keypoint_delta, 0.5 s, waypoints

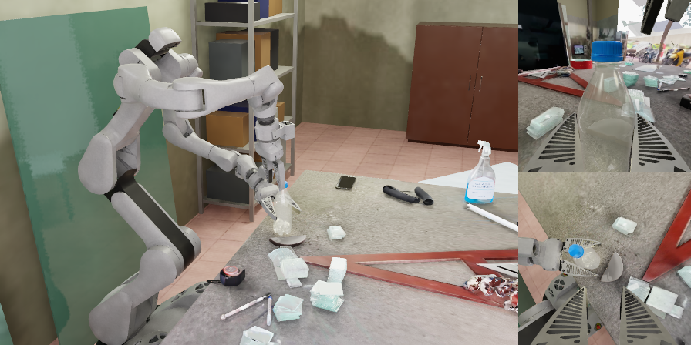R 56 673 1743, 13 97 20, 57 9 -82, 58. L 101 828 1826, 48 27 -83, -87 0 -50, 94. Camera 916, 0 34 94, 100 0 0

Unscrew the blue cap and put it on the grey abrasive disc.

R552485631461513447472500454 L500501499509498504494498497
